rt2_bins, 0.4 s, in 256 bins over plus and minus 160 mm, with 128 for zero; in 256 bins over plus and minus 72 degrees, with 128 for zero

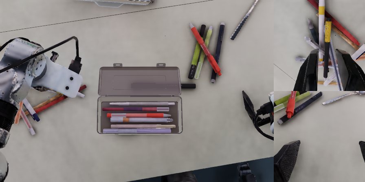R 275 -320 35, 89 13 -44, 22 -97 15, 82. L 350 147 72, -1 -1 -100, -87 50 0, 24. Camera 142 -15 844, 20 -3 -98, -15 -99 0

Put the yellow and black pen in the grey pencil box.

0 128 128 128 128 128 128 0 127 128 103 128 128 128 179
